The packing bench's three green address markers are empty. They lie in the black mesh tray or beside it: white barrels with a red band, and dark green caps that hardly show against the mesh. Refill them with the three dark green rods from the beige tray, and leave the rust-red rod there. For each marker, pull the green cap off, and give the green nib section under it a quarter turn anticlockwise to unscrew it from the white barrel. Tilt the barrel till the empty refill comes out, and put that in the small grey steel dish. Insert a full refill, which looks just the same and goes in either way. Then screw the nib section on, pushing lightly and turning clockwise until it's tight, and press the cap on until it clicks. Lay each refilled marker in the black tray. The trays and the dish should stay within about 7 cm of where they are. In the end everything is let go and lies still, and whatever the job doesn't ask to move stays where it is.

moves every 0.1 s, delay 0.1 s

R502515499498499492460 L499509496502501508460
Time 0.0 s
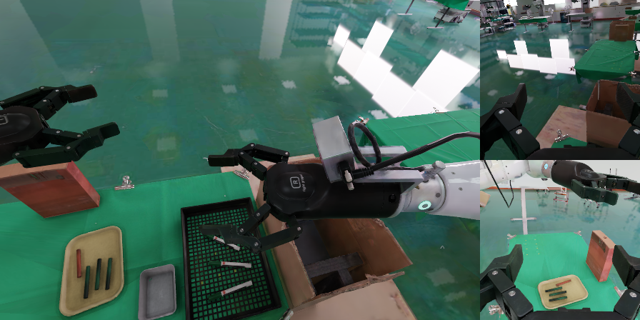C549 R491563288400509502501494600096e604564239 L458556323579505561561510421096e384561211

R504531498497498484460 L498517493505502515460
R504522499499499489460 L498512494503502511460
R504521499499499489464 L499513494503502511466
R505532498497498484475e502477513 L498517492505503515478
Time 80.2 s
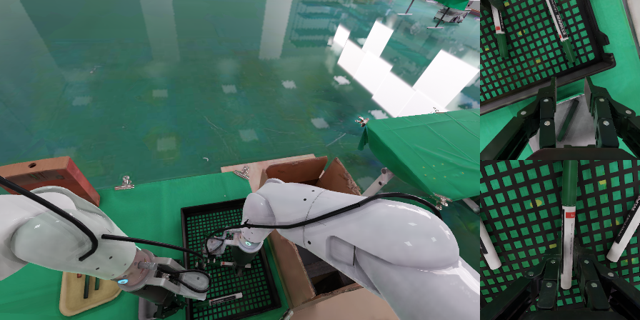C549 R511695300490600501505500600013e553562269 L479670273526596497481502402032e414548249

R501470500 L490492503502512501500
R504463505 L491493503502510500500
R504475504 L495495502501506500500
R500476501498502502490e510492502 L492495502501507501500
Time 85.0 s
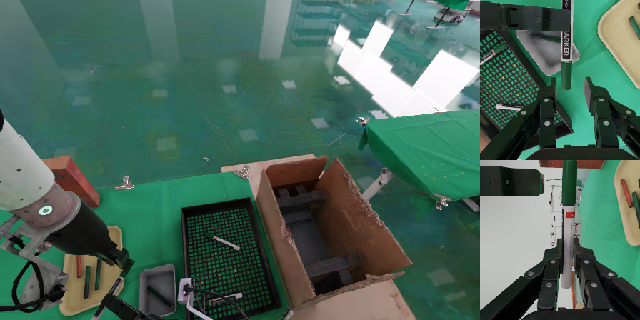C549 R437648269410509542509600497013e560604198 L443641285508600496406508534032e409523249

hold
hold
hold
hold
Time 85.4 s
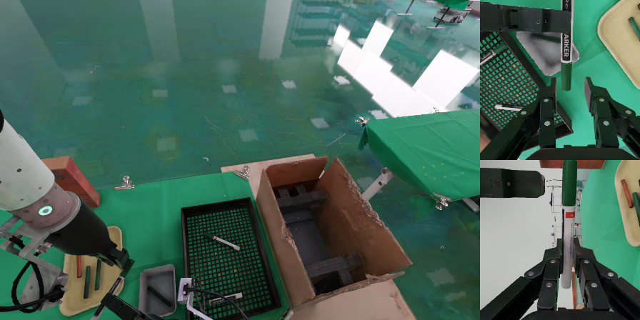C549 R437648269410509542508600497013e560604198 L443641285507600496406508534032e409523249

hold
L504508501500501500500
L507516501
L504518499
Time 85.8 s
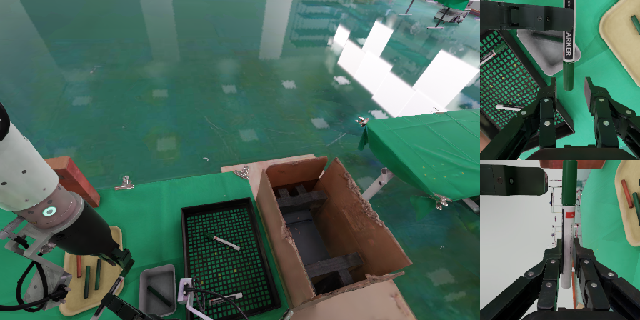C549 R437648269410509542508600497013e560604198 L444643285508600496407509534032e410524250

L500515499
L499510500
Re505499506 L500506500
Re505499506 L499503501500500500468
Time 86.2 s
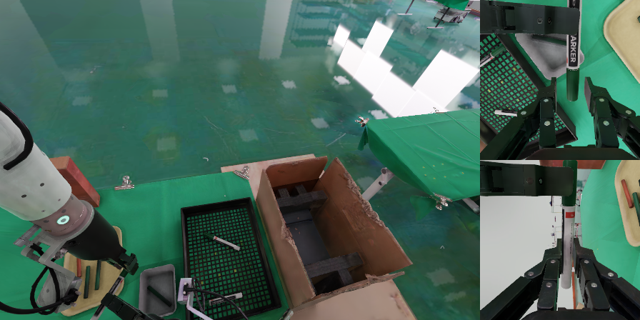C549 R437647269410509543508600497013e560604198 L445648285508600496407509535032e411527250

L499502500500500500468
L499501500500500500481
L500501499500500500488
L500501499500500500488
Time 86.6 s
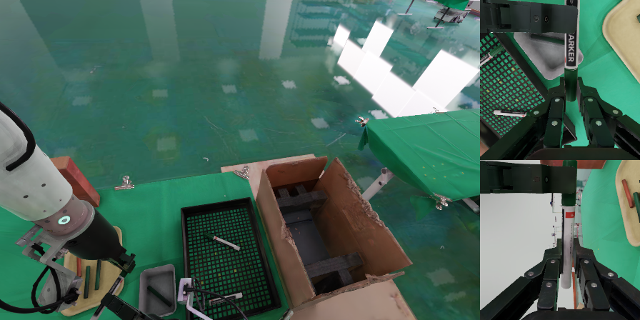C549 R437647269410509542508600496013e561603199 L445649285507600496407508535013e411527250

L500500499500500500488
R500500500500500500520
R500500501500500500520
R500500501500500500516
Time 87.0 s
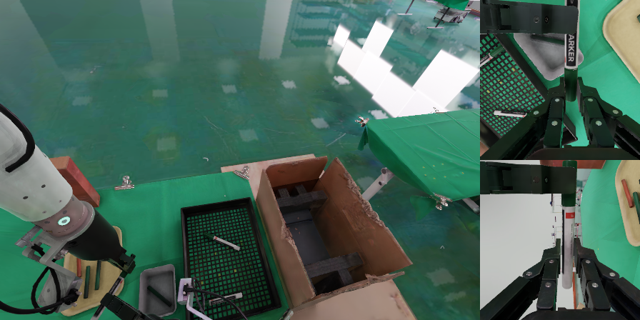C549 R437647269410509542508600496021e561603199 L445649285507600496407508535013e411527250

hold
hold
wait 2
R514499494
R527497487
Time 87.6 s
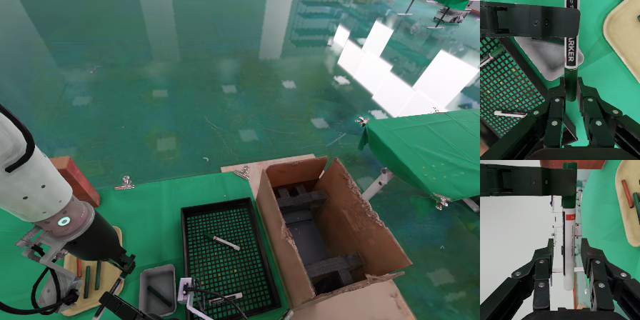C549 R438647269410509542508600497031e562603199 L445649285507600496407508535013e411527250

R533498485
R534498486 L500500500499485500490
R535497487501500499500 L500500500498471501490
R534497487 L500500500497469501490
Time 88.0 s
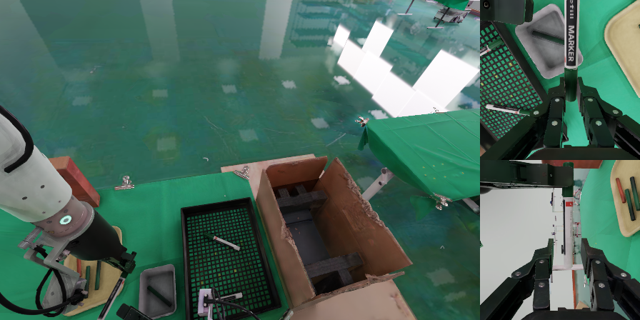C549 R450646263410509542508600497031e572600194 L445649285508600496402508519013e411527250

R535497493504500498500 L501500501497468501490e501504500
R536497499507499497500 L500500501497466501490e500505500
R532497502507499497500e520491504 L500501499498471501490
R527499510511499495500 L499500499497465502490
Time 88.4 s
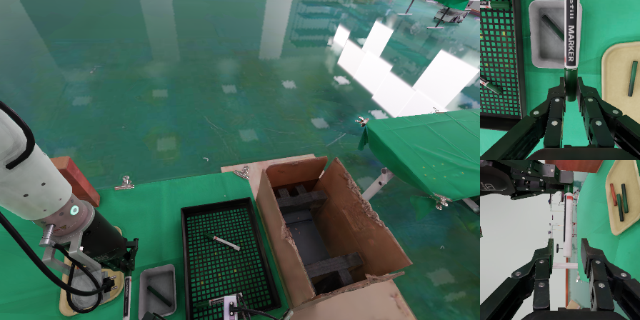C549 R464645260410509542512599504031e581596192 L445649285508600496405507470013e411528250

R522500516514499494500 L499500500496457502490
R513498514509499496500 L501499501498474501490
R508498513508499497500 L501500500499478501490
R508499514510499496500 L501500500498471501490
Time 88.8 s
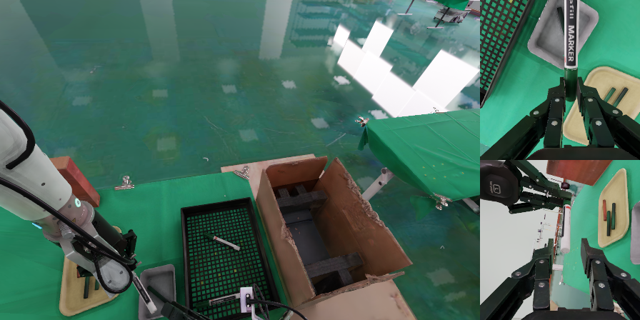C549 R472645265410509542519596519031e585595195 L445649285508600496431503428013e411527250

R508499516510499496500 L500499500498474501490
R505498510506499498500 L499499501499484500490
R498499507 L500500501500495500490e499506499
R493500505 Le499506500
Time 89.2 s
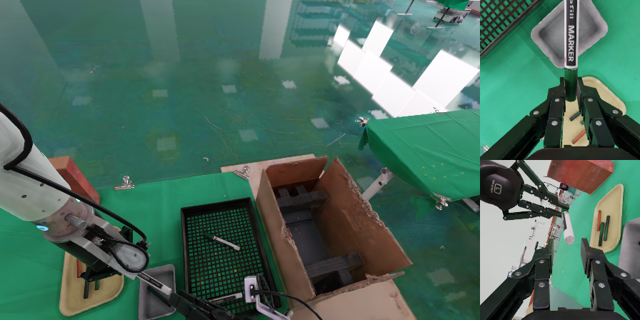C549 R474645270410509542523593529031e585595198 L445649285508600497456501410013e411527250

R492499504501500499500
R492500503
R492500502
R492500503
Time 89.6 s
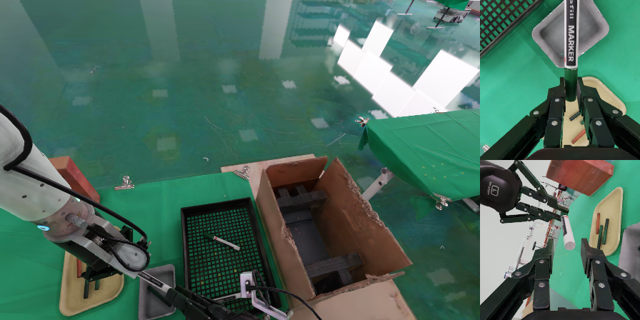C549 R472645272410510543524592530031e584596199 L445649285508600497457501410013e410528250

R493499503501500500500
R495499501
R497499499
hold
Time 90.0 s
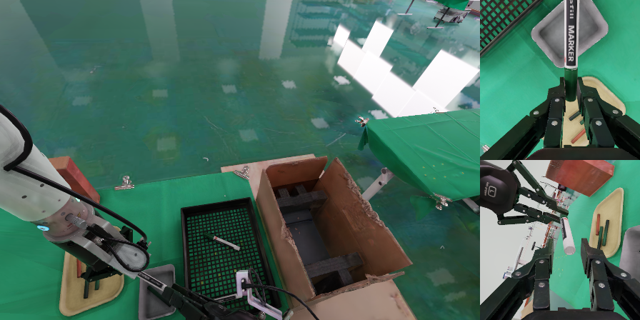C549 R470645273410510543524592530031e583596200 L445649285508600497457500410013e410528250

hold
hold
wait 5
R496501502
R492501504500499501500
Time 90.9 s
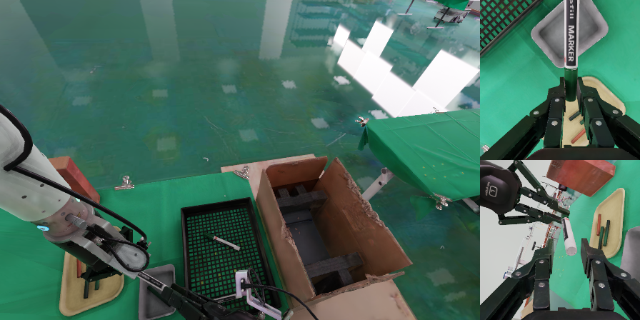C549 R470645273410509543524592531031e582597200 L445649285508600497457500410013e410528250

R492501504
R493499503
R496500500499500500468
R499501500499500500468
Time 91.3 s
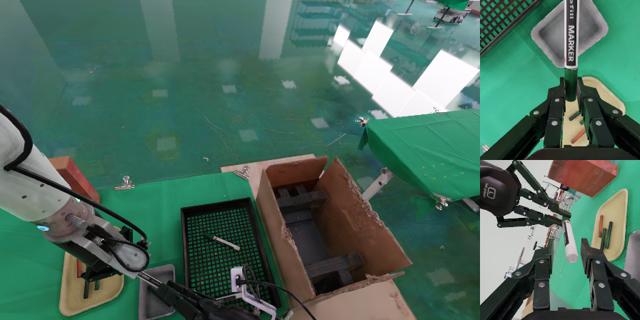C549 R467645275410509542523592531025e580598202 L445649285508600497457500410013e410528250

R500501499500500500481
R500501499500500500487
R500500499500500500487
R500500499500500500487
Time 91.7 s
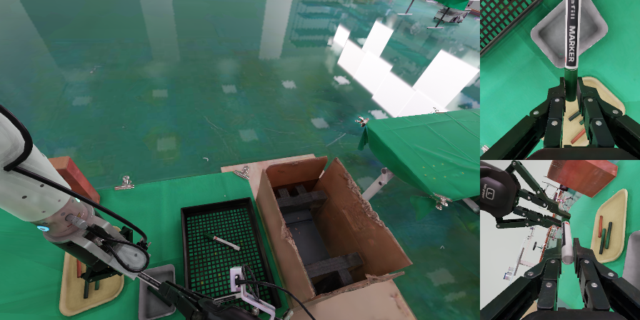C549 R467645275410509542524592531013e580598202 L445649285508600496457500410013e410528250

L495500503
L489501505
L477502511
L468503514
L481502507
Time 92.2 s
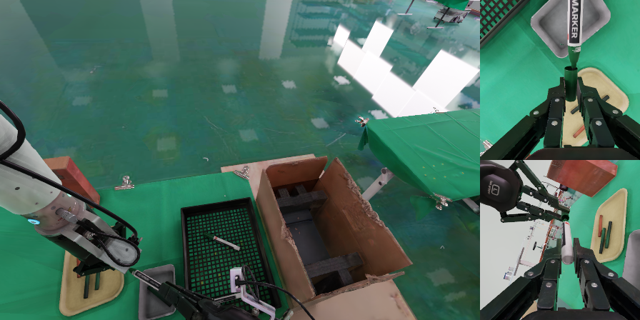C549 R467645275410509542524592531013e580598201 L439649288508600497455501411013e410529250

L488512497499500500490
L486524491499503501490
L481528490
L485525485500503502490
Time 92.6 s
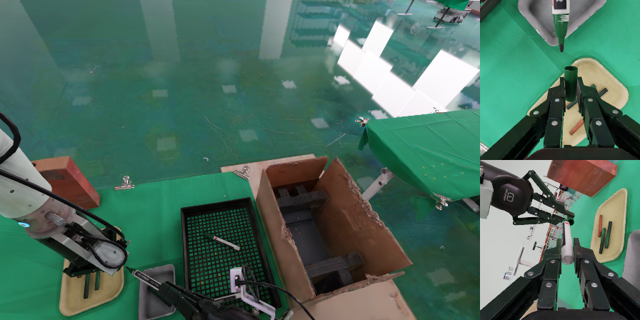C549 R467645275410509542524592531013e580598201 L432656287507600496454499411013e408533248

L489524478500505502490
L490524474499506502490
L492515483500503502490
L493515484500503502490
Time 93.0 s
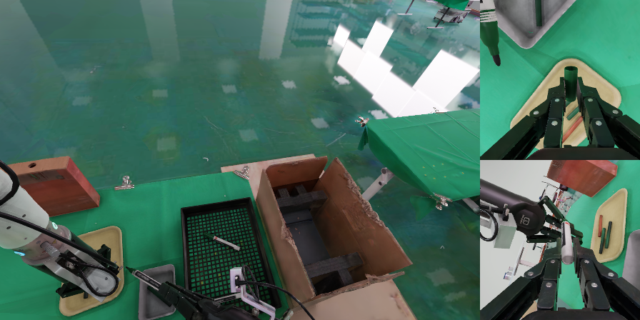C549 R467645275410509542524592531013e580598201 L427665279503600495449498414013e403538245

Re503499504 L492520480500504502490
Re503498505 L490525473499505502490
R501502501 L494516483500503501490e492512491
L493516483500503501490e493512491
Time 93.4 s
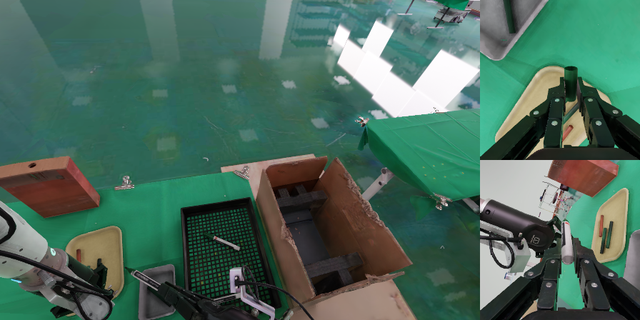C549 R467645275410508542523592531013e581597202 L424673271500600495444496417013e399541241

L492520479500504502490
L489524473499505503490
L494515484500504501490
L496520490500502501490
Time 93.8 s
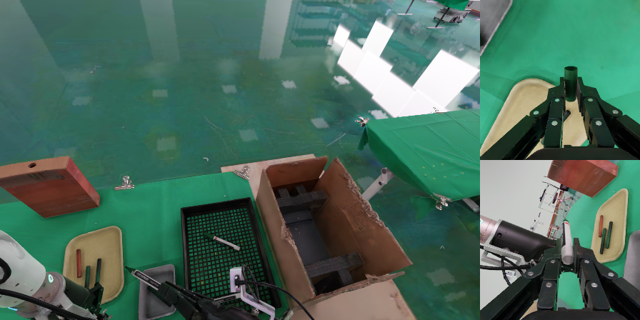C549 R467645275410509542523592531013e581597202 L420681263497600495439494421013e397546238

L496529491
L496535487499502501490
L498526493
L501517498
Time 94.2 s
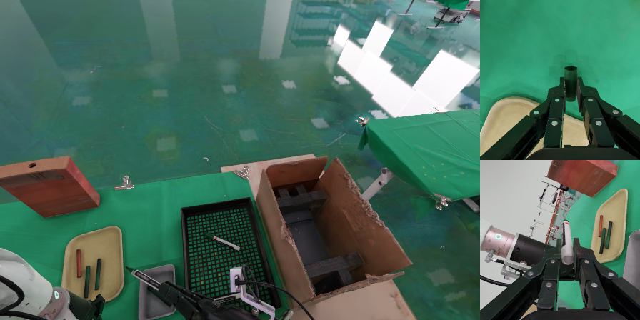C549 R467645275410509542523592531013e581597203 L418692259496600494437493422013e398552236

L501510501
L500506500
L500502501500500500514
L501501500500500500514
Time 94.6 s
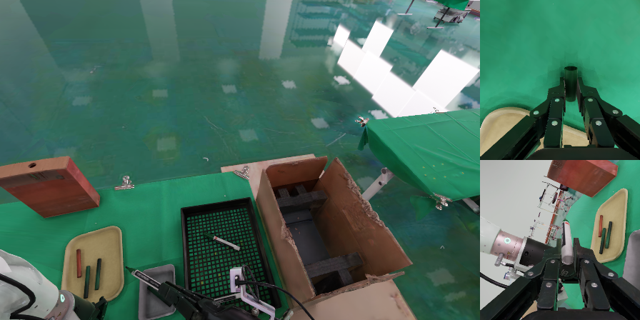C549 R467645275410509542523592531013e581597203 L418696259496600495437493423014e399555236

L502500500500500500511
hold
hold
hold
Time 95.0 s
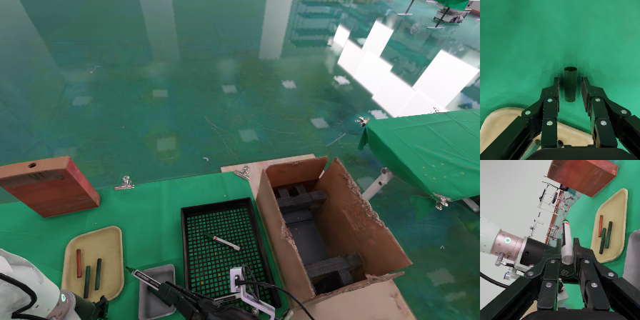C549 R467645275410509542523592531013e581597203 L418696259496600495437493423025e399555236

hold
L501486501
L501471503500499500500
L500467506
L504471512500497499500
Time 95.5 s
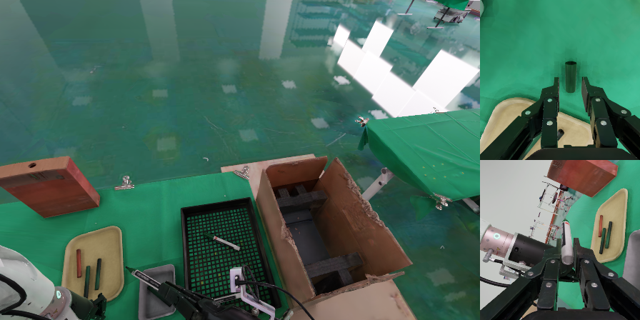C549 R467645275410509542523592531013e581597203 L419689260496600495437493422025e398551237

L509473519500496497500e500489504
L510475522501495497500e502491505
L511477521501495498500
L512476522500495498500
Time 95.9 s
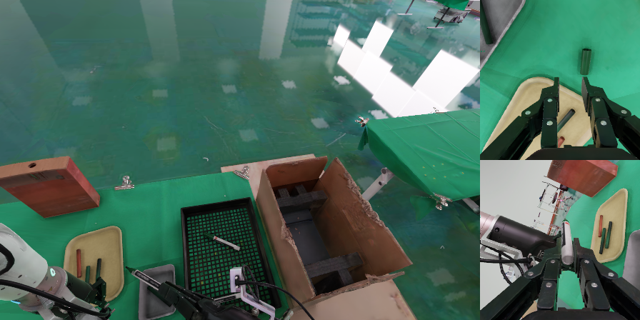C549 R467645275410509542523592531013e581597203 L423678267499600495442495419025e398545239

L512477523500495498500
L511477523501495498500
L512476523501495498500
L512476522500496497500
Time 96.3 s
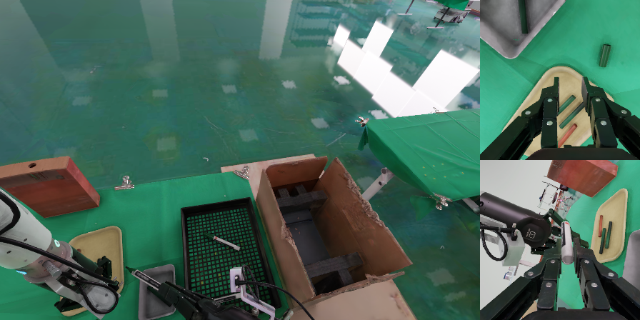C549 R467645275410509542523592531013e581597203 L427668276502600495448497415025e402540243

L513476522500496497500
L513476522500494498500
L513477522501495498500
L516480513501497498500
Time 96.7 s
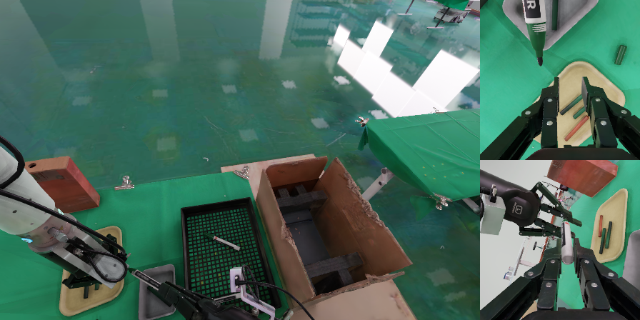C549 R467645275410509542523592531013e581597203 L433659285506600496454499411025e407536247

L517483505
L517486502500499499500
L512490502
Re503498504 L510493499
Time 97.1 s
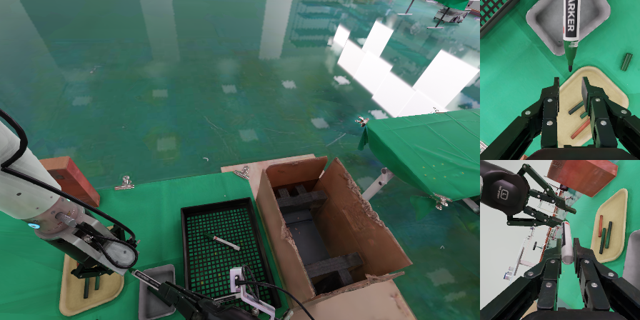C549 R467645275410509542523592531013e581597203 L439652287507600497456500410025e409532249

Re503498504 L509495497
L508496497
L507496497
L507496497
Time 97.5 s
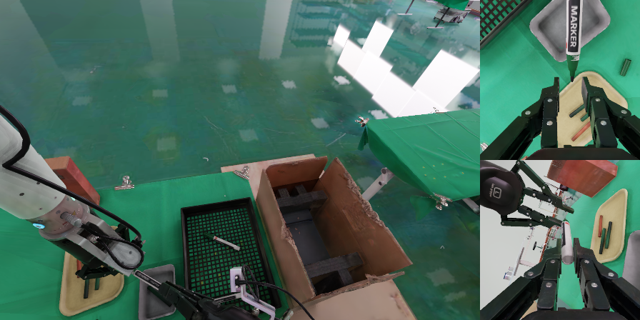C549 R467645275410509542524592531013e581597203 L442650286508600497456500410025e410531249

L506496498
L506497498
L504497498
L502498499
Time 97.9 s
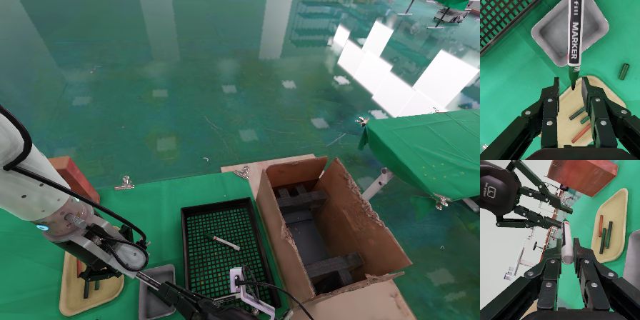C549 R467645275410509542523592531013e581597204 L445649285508600497456500410025e410530250

hold
hold
hold
L501500498
L504500496
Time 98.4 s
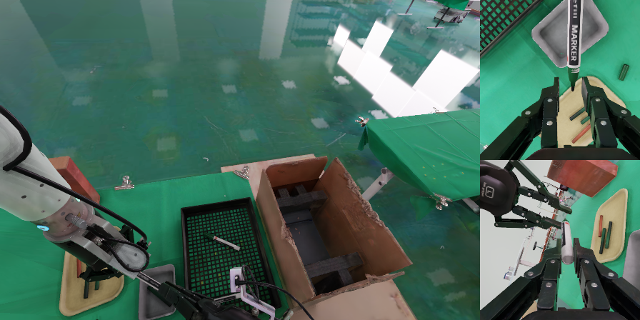C549 R467645275410509542523592531013e581597204 L445649285508600497456500410025e410530250

L502500498500501500500
L501499500
L501499500
L501500500500500500475
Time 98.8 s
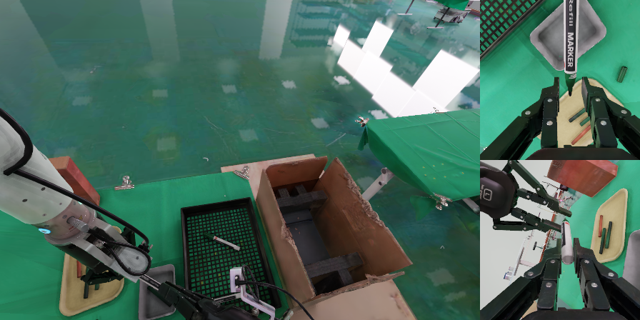C549 R467645275410509542523592531013e581597204 L446649283508600496455500411025e410530250

L500500501500500500475
L500500501500500500486
L500500500500500500492
L500500500500500500492
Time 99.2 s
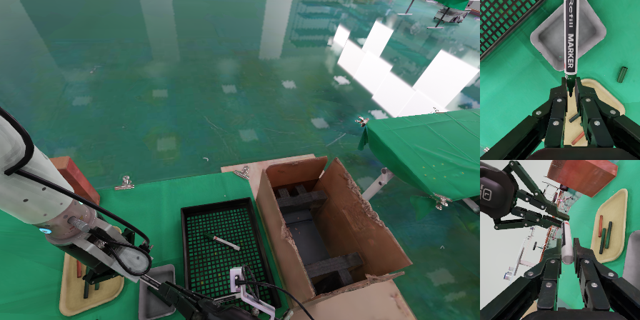C549 R467645275410509542523592531013e581597203 L447649284508600496455500411009e410530250

L500500500500500500492
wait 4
R500500500521498490490
R500500500543496481490
R500500500548495479490
R500501500548496479490
R500501500548496478490 L499500501
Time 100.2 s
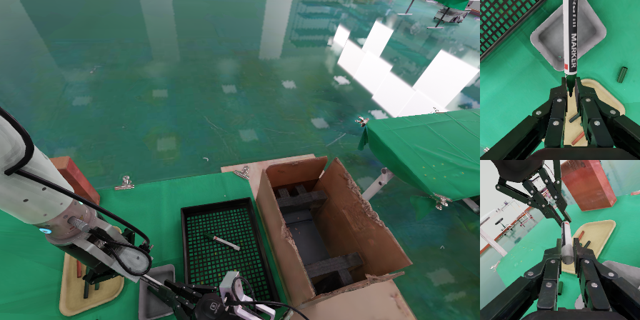C549 R467645275410508542540548578013e580598201 L447649284508600496455500411009e410530250

R500501501547496479490
R501502501548496479490 L497500501
R500502501548497479490 L496500501
R500502501526499488490 L489501504
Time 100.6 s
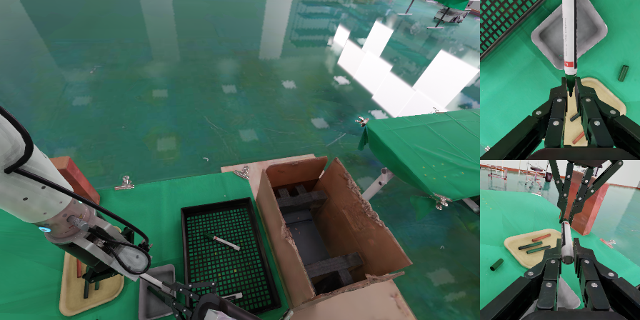C549 R467644275410508542537467587013e577599198 L446649284508600497455501411009e410530250

R501502502504500498490 L481502507
R501502502482502507490 L480515502500500500492
R500499501466504515490 L484527496500501500492
R500498500470503514490 L486527495500502501492
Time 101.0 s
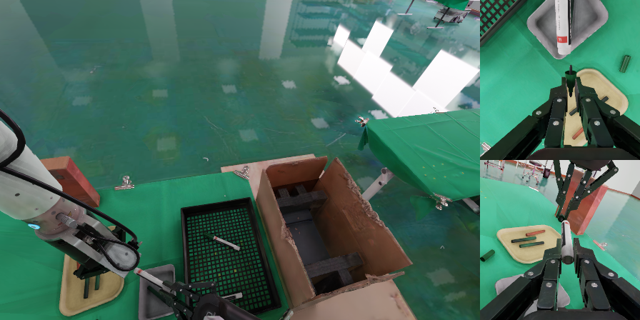C549 R467645275410509543539473588013e576599197 L439653286507600496454500411009e408532249

R500500500470502513490e509497509 L489525491501503502492
R500500501466503515490 L492527485502505502492
R501500500469503514490 L493526482501506501492
R500500500469503514490 L492526484501505501492
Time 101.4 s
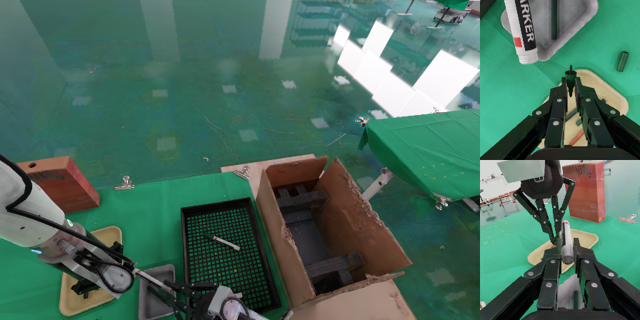C549 R467645275410509542543526586013e579598200 L435663281505600497449500414009e405538246

R500499500465503515490 L492528483502505502492
R500500501469503514490 L493527482501505502492
R500500501469503514490 L493527483501505501492
R500499500465503515490 L493528484501505501492
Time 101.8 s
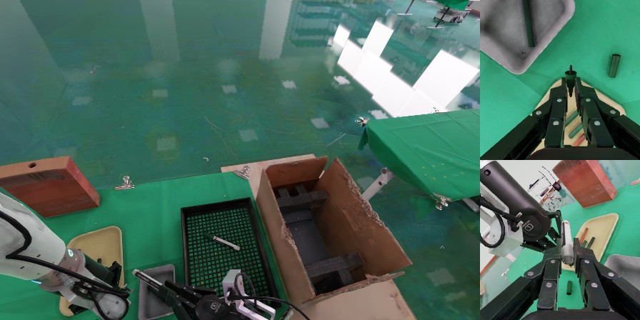C549 R467646275410509542535572560013e581597202 L432674274502600499443500418009e401544242

R500499500469503514490 L493527483501505501492
R505503500485502506490 L496529490501503501492
R509507499496501500490 L497534494
R510508499 L499531497500502500492
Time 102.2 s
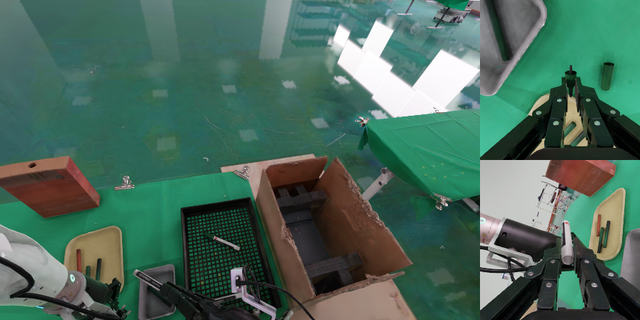C549 R468647275410510542525592531013e582596204 L429687268501600500438500421009e400550239

R511511498499500499490 L500522498
R513511499499501498490 L501516501
R514511499 L501511501
R515513498499501498490 L501506501e501508496
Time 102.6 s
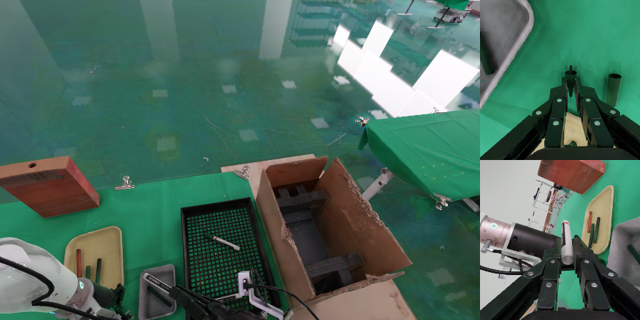C549 R473652273411513543527592529013e583596204 L429695267500600499437500422009e403556238

R508506500 L501503501501500500514e500506497
R502500500 L499501500500500500514
L499501500500500500511
hold
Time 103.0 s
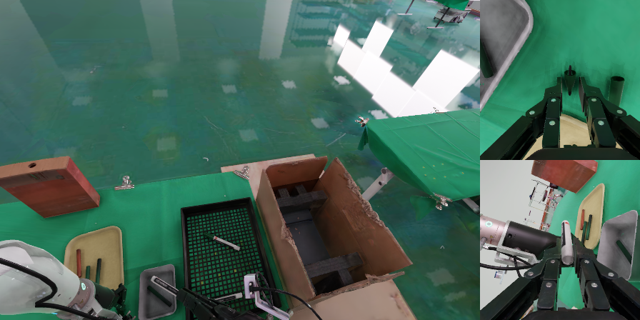C549 R476654273411515543529592528013e584596204 L429696267500600500437500422020e403558238

hold
hold
hold
L501485500
L500470500
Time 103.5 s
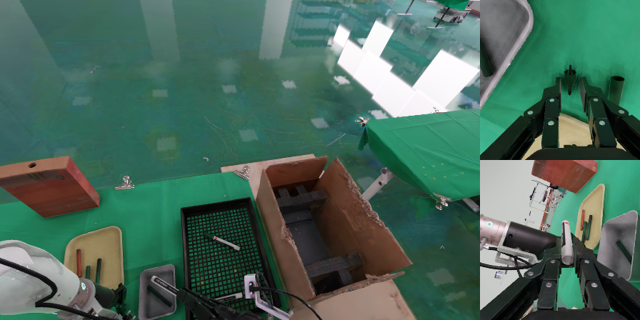C549 R476654273411514543529592528013e584596204 L429695267501600500437500422022e403557238

L497466502
L497482500500476501500
L499495500500452500500
L499500499500448500500
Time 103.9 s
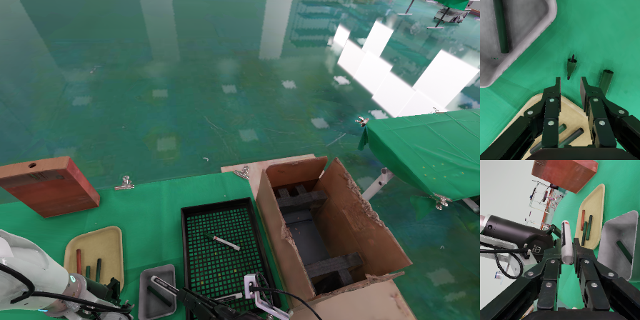C549 R476654273411514543528592528013e583596204 L429686268501600500460501408022e399552238

L498500499500447500500
L499500499500447500500
L498500499499447500500e499512493
L499500499499448500500e500513492
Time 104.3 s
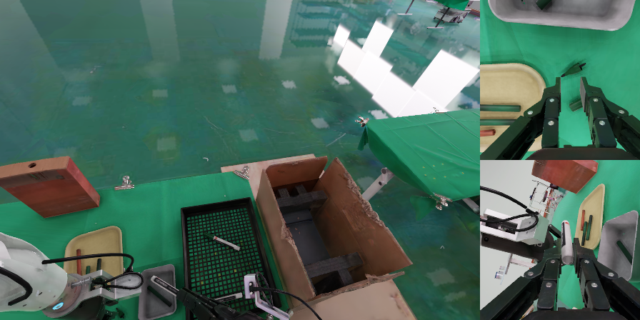C549 R476654273411514543528592528013e583596204 L430686268501600501541500409022e399554236

L497500499500447501500
L498500499500447501500
L499500499500448500500
L485500505500464500500
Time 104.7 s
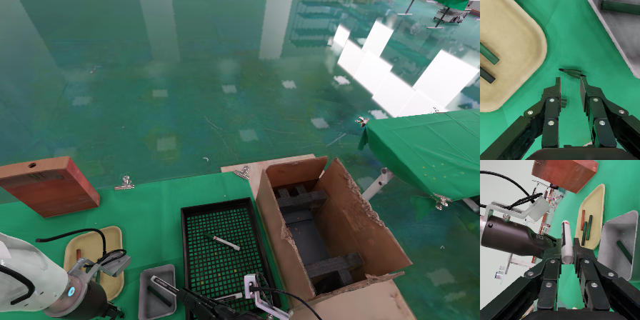C549 R476654273411514543528592528013e583596204 L430686268500600501595500468022e398558233

L471501510500481500500
L464501513500483500500
L467500514500483500500
L481499509500490500500
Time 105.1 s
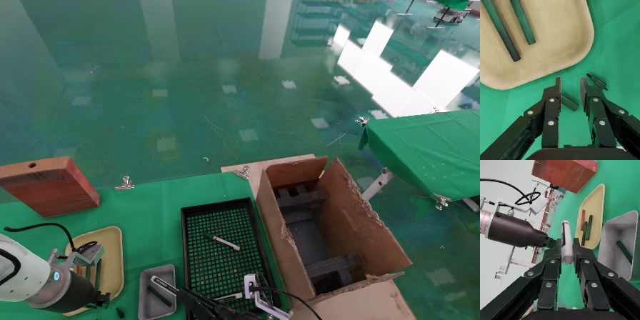C549 R476654273411514543528592528013e583596204 L419686272500600500600500501022e397559232

L484499508500491500500
L481499509500489500500
L479499510500490500500
L491499506500495499500
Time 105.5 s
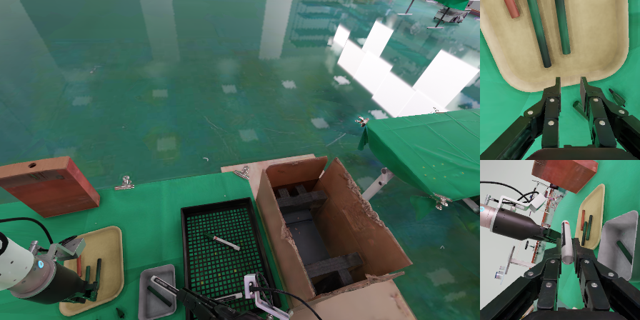C549 R476654273411514543528592528013e583596204 L410686275499600500599501516022e397558232

L493499505501495500500
L492500506501494500500
L489500505500494500500
L492499504500496500500
